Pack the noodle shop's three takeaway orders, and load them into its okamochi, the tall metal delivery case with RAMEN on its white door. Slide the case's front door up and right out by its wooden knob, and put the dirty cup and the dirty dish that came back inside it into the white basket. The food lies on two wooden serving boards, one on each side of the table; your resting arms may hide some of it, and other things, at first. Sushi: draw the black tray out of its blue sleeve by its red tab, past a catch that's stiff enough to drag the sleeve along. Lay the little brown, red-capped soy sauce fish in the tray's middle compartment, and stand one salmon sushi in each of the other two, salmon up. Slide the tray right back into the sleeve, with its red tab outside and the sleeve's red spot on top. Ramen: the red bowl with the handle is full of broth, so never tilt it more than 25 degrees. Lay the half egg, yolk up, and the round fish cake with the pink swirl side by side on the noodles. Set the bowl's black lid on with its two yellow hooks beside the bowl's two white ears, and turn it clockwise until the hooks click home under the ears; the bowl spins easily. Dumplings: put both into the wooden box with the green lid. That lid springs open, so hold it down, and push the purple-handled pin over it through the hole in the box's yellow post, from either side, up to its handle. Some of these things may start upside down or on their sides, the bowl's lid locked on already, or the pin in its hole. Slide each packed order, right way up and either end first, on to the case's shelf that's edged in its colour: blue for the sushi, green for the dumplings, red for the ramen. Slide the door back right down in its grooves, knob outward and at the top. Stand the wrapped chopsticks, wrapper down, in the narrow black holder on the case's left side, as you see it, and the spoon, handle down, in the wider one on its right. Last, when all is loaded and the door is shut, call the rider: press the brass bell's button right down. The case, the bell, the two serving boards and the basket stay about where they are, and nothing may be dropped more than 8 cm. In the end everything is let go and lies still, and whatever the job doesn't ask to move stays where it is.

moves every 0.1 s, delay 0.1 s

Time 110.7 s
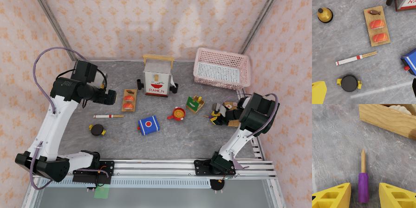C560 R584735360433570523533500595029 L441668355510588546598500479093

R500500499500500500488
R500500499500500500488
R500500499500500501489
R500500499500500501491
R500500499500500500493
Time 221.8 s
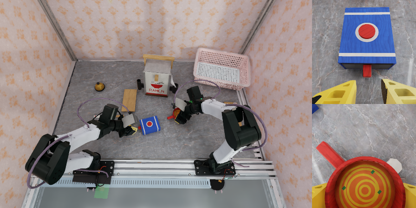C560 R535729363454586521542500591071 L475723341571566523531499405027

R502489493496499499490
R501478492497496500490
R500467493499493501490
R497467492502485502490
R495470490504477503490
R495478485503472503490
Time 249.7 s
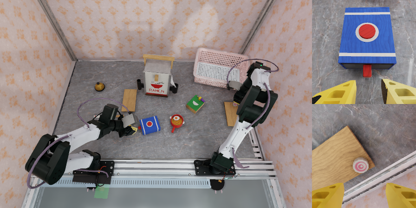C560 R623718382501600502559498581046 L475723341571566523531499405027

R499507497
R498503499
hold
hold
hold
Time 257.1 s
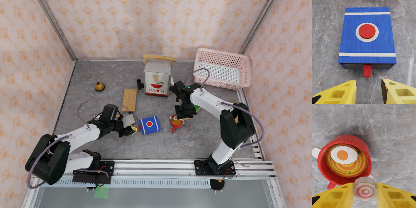C560 R537717350499600500599502512024 L475723341571566523531499405027

R485489496503504500500
R490490499503504500500
R494493501503502499500
R496497501502500499500
R497499501
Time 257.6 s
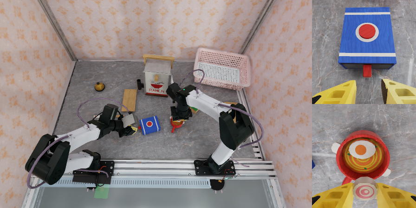C560 R533717348498600500600502509024 L475723341571566523531499405027

R498502501502498499500
R498503500502497499500
R498503500502497499500
R499503500502498499500
R500502500502498499500
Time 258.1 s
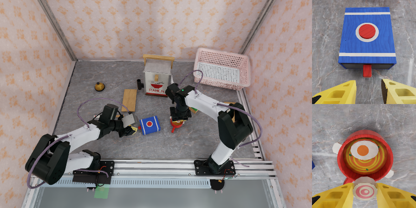C560 R532718348499600499600501510024 L475723341571566523531499405027

R500500500502498499500
R500500500502498499500
R500500500502498499500
hold
hold
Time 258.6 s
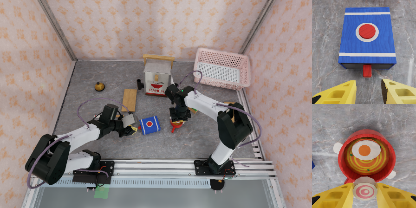C560 R532719347499600499599501511024 L475723341571566523531499405027

R500503503503499500500
R499507505504500500500
R499508505504500500500
R499507505503500500500
R500507504
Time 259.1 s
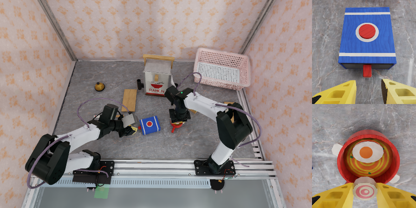C560 R531721347498600501599502511024 L475723341571566523531499405027

R502508502
R503509500500500498500
R503508500
R502505502
R502504502
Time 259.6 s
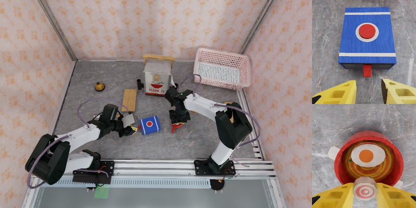C560 R531724347498600501599502511024 L475723341571566523531499405027

R502502502
R502502502
R502502501
R502502501
R502502501
R502501501
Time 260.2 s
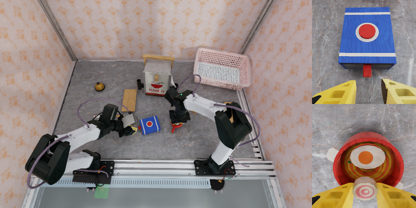C560 R532724347499600501599501511024 L475723341571566523531499405027

hold
hold
hold
R500500500500500500514
R500500500500500500508
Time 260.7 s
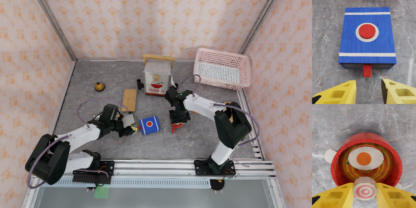C560 R532724347499600502599501511028 L475723341571566523531499405027

hold
hold
hold
hold
hold
R502495497499500499500 L492505493498503506540
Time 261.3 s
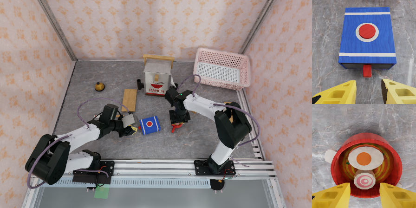C560 R532724347499600502599501511032 L475723341571566523531499405027

R505490494497500498500 L484509487497507512540
R504479494498500498500 L473508486497511518540
R504468495 L466502489499514522525
R500462500500500500500 L462498492500515524515
R498460503502500502500 L461498489499516526500
